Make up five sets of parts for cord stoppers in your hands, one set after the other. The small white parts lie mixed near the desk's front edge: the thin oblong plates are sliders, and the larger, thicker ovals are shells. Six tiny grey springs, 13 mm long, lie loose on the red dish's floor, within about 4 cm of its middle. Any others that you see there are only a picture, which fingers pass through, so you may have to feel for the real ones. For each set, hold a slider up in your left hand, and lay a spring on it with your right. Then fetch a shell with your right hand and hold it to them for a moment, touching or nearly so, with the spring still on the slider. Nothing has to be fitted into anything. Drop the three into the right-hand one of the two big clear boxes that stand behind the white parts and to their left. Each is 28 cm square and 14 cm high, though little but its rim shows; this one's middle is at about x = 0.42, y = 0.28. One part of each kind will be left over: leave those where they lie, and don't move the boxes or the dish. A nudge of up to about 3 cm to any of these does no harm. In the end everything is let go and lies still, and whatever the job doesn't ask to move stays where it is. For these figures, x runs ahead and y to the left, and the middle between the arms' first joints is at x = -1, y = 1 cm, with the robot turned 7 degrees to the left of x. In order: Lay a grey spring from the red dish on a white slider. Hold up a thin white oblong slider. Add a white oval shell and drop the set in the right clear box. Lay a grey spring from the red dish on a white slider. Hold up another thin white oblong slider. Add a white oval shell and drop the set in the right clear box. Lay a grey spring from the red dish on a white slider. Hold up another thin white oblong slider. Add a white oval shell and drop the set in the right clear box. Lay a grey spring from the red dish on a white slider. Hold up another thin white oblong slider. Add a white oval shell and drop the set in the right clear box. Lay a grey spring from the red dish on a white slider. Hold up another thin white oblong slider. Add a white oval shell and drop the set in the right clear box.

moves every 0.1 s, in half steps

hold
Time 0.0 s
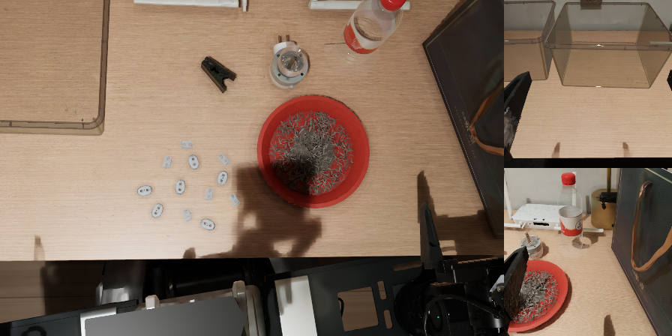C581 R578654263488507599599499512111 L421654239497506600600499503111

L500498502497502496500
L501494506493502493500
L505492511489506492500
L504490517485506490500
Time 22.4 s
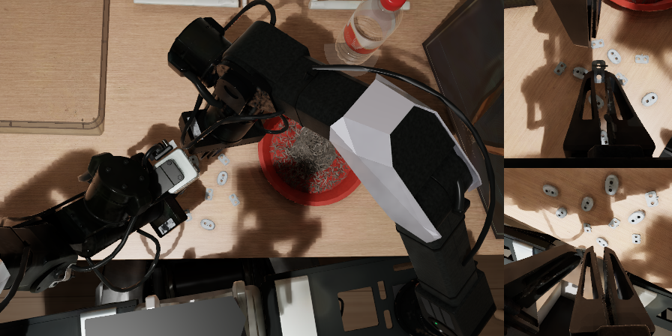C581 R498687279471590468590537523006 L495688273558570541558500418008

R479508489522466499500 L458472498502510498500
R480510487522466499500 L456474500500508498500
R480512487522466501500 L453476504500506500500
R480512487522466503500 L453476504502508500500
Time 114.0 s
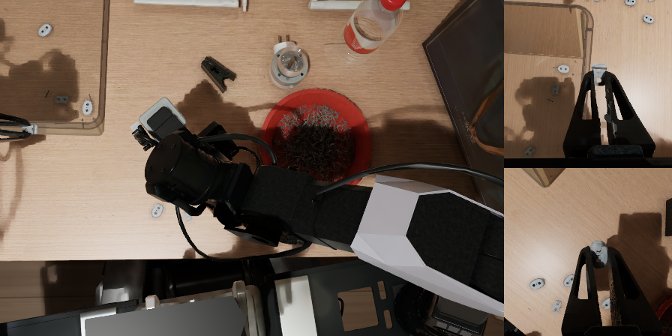C581 R487681284457578545572499570013 L445667285572569507508502400008

R461444533510466513500 L501506536
R456446541510466515500 L501506536
R454450542510466515500 L501506536
R450460546510466515500 L503506537498502500500
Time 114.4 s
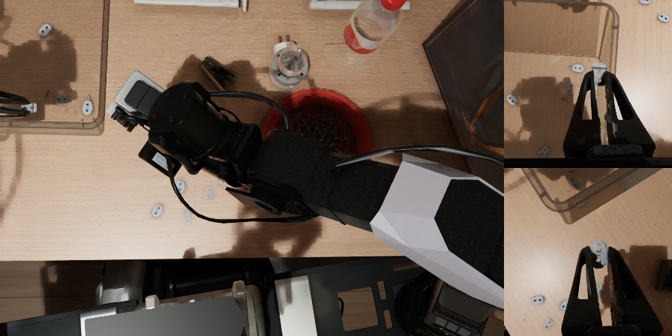C581 R477670291438570536551500586013 L445668292572570507508502400008

R446474545508466513500 L503508537
R443492547506466513500 L503510539
R441500549504466515500 L503510537
R442512541502468512500 L504510533
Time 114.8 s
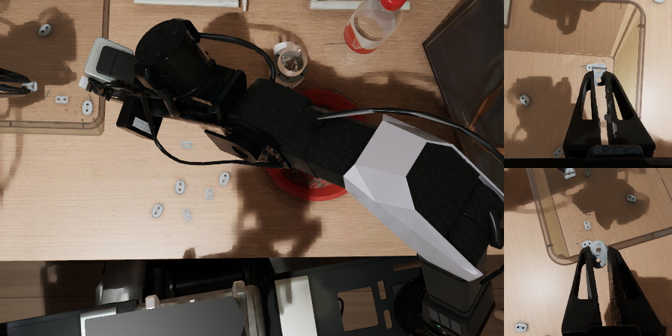C581 R467666298424561523529500596013 L445669298571570507508501400008

R447518531503472510500 L505510527
R457518522501478508500 L503508521
R464518515501484506500 L504506515
R470516512501488504500 L505506511
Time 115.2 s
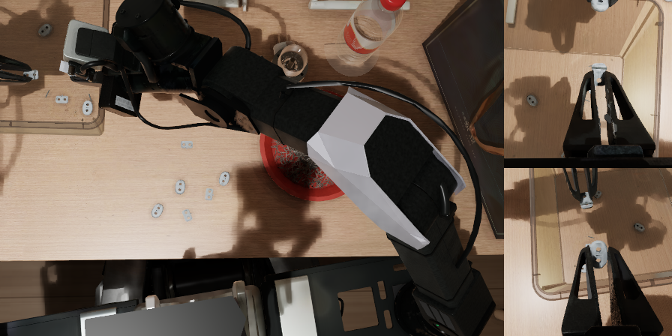C581 R457668302417555510512500599013 L444670302571570506508501400008

R475516505500490502500 L505504509
R481514506500492502500 L505502507
R485512504500494502500 L505502507
R491512505 L503500504
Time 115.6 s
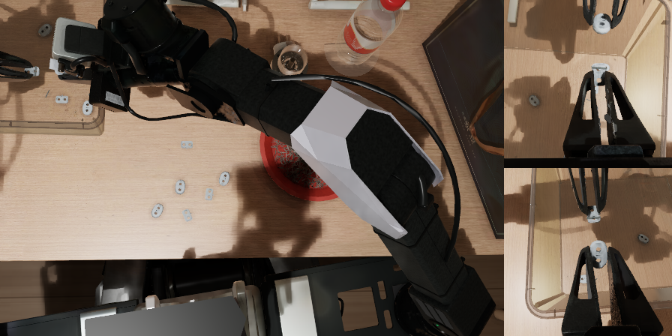C581 R453670303416553506507500600013 L444671303571570506508501400008

R492512503 L504502503
R488512500 L504502503
R486512500 L504502503
R490512501 L504502503
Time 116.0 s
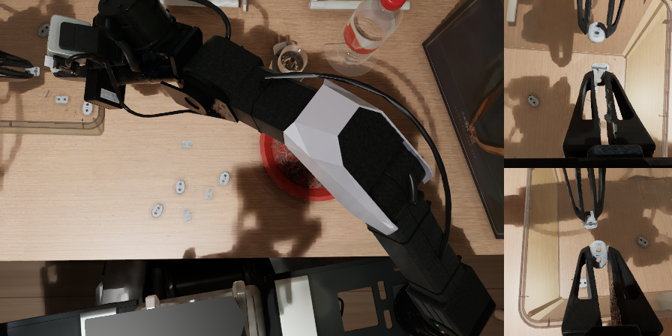C581 R452670304416553506507500600013 L444671304571570506508500400008

R496510499 L504500503
R498506500 L504500503
R500506498 L504498503
R498506498 L504498501
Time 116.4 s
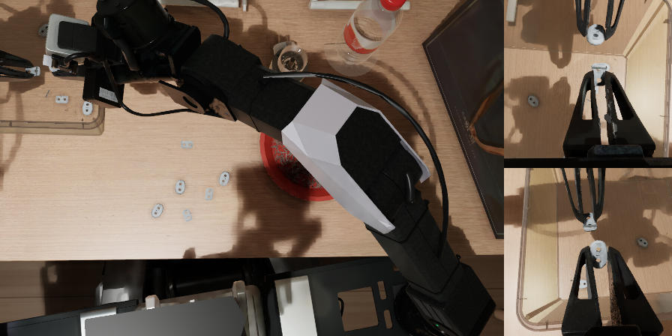C581 R451671304416553506507500600013 L444671304572570506508500400008

R500508498 L504498501
R500506498
hold
hold
hold
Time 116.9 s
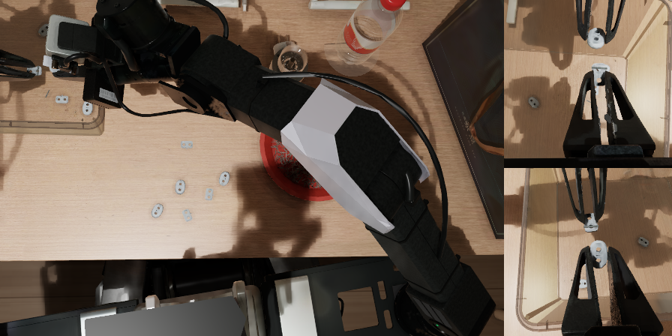C581 R451671304416553506507500600013 L445671304572569505507500400008

hold
hold
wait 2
R494502499
R488504496
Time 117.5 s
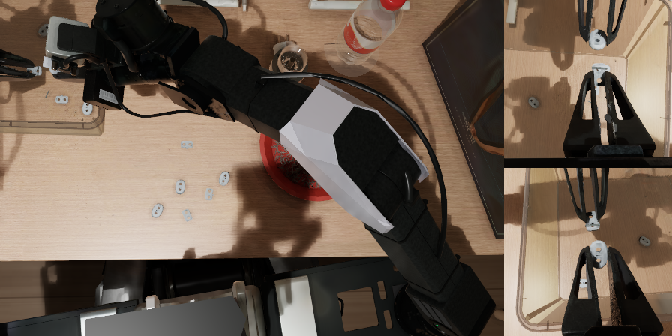C581 R451672304416554506507500600013 L445671304572569505507500400008

R484506496
R484504498
R490502501
R496500501
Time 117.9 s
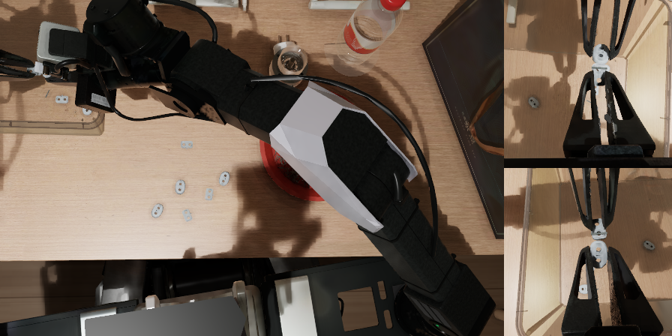C581 R449673303416554505506500600013 L445671304572569505507500400008

hold
R500496502
R500496502
R500496502
R500496502
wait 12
R500500500500498500514 L500500500500500502514
R500500500500498500511 L500500500500500502514
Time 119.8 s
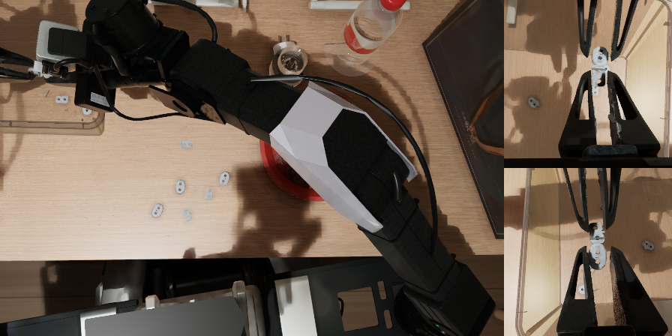C581 R449673303416554505506500600020 L445671304572569505507500400016

R500500500500500500506 L500500500500500500509
hold
hold
hold
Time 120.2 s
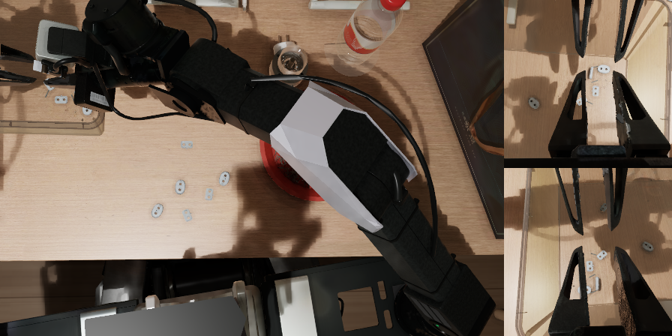C581 R448673303416554505506500600023 L445671304572569505507500400021

hold
hold
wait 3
R510496499499500494500 L497496492500508502500
R522488499498502486500 L494492483499516504500
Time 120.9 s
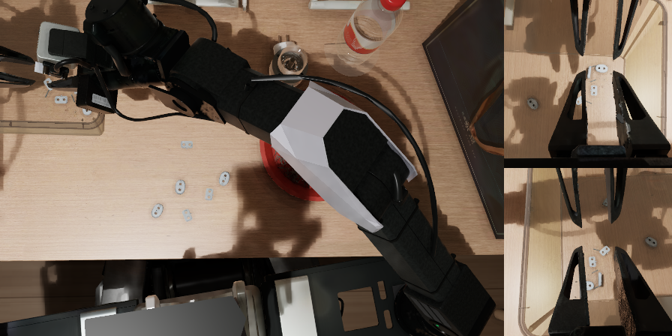C581 R450674303418557504506502600023 L445670302571570503504501400021

R545478496499504478500 L493488465499526506500
R561464494501506474500 L492488451499532508500
R570470491501506478500 L507490446499528508500
R572480487500504482500 L521490446499522506500
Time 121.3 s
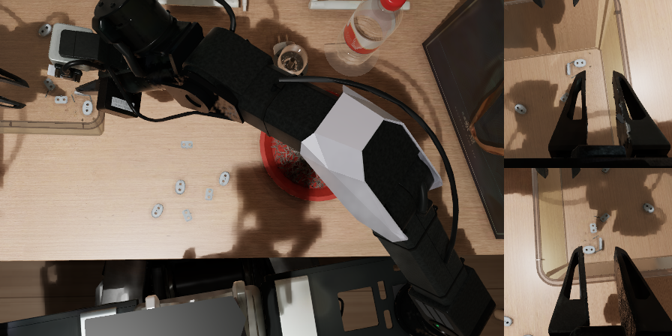C581 R461670300428570506509501600023 L444669294567574489485499401021

R578494486499504480500 L532492442499522504500
R556500491498504486500 L526488459502516502500
R552502491498502488500 L534494468504518503500
R563508484498502484500 L545502468503522504500
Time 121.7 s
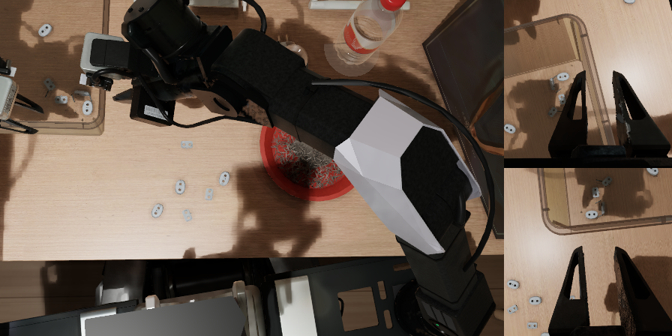C581 R473671298437577506511501599023 L449669286563575482474499403021

R577512482499504480500 L558506461503524504500
R552504489500504488500 L544502472502518502500
R550508488498504488505 L544506472502520502500
R563514484498504484505 L548514470503522504500
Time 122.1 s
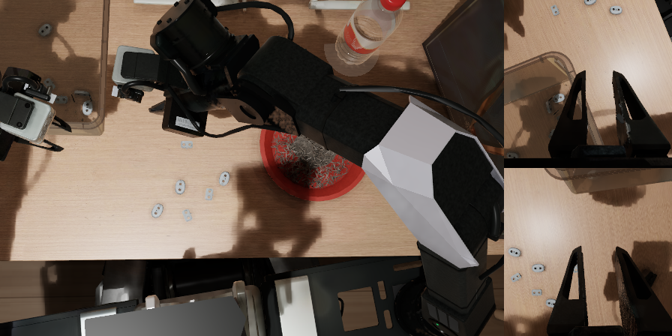C581 R482673295444583506513501599025 L456670282559577477464500407021

R575518482497504479500 L559518465503524504500
R550508486498502488500 L544510472502518502500
R548512488498504488500 L542516473502518502500
R561520484498504484500 L546524472501522504500
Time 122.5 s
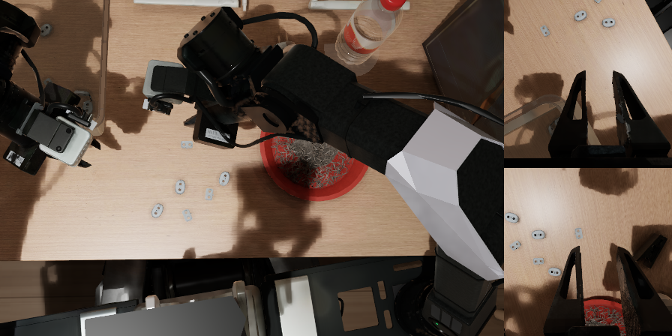C581 R495677292455589506516502599027 L465673276553580471451501413021

R573524481497504479500 L553530467501524504500
R550514486498502488500 L542522473500518502500
R548516486498502488500 L540526473499518504500
R559522484498504484500 L542534473503522504500
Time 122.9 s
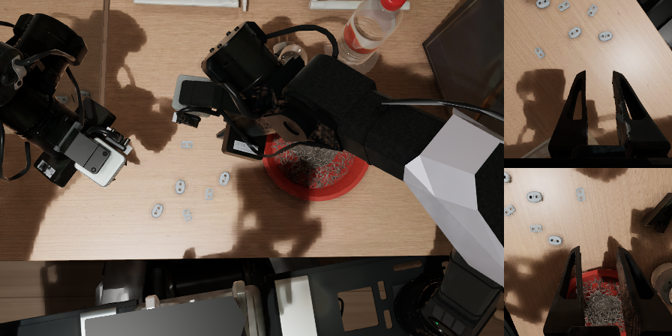C581 R506681289465594504518502598027 L473678272547581466441501419021

R569526481496504481500 L551540468501526504500
R548518486498502488500 L536530472499518504500
R546520488498504488506 L535534476499518504500
R556526485498504484506 L538540475501522504500
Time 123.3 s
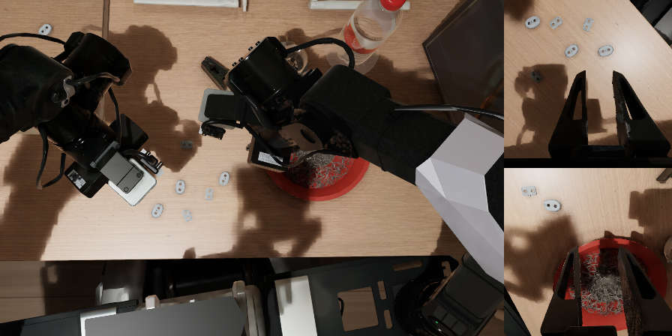C581 R515685286474596503520502598030 L478683268541583462433500426021

R569534481497504479500 L544546472504526503500
R546522486496502487500 L533536476502518502500
R542526487496502487500 L529538478499518504500
R550536486496504483500 L529548478501520504500
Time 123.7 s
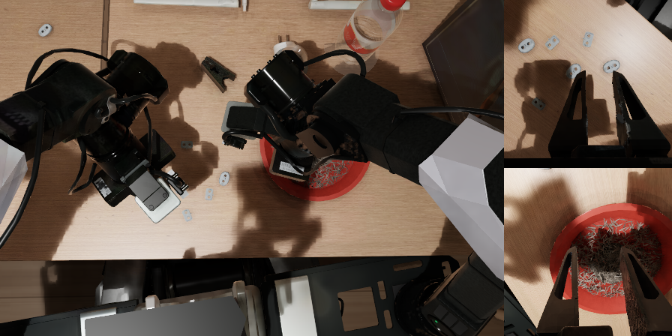C581 R525691283484599501522502597033 L484690265535584459424500435021

R559544482496504481500 L533556476503524504500
R542530487498502488500 L525542479502518502500
R529532492497502490500 L518540484500514502500
R523534495497502492500 L513538490500512502500
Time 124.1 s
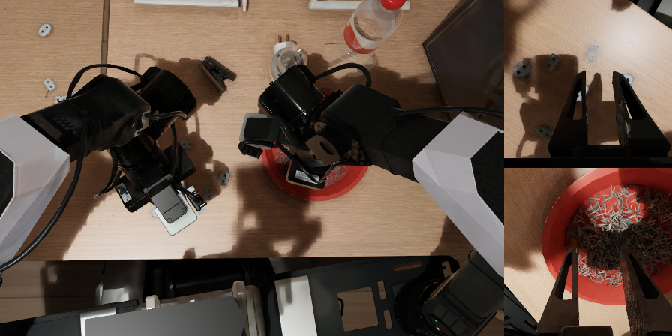C581 R534698280495600499525502597033 L489699262528586458416501445021

R525536491497502492500 L511536491500510502500
R521530495497502492500 L509534491500508502500
R517524496499502494500 L507526493502506502500
R510516497 L505518495
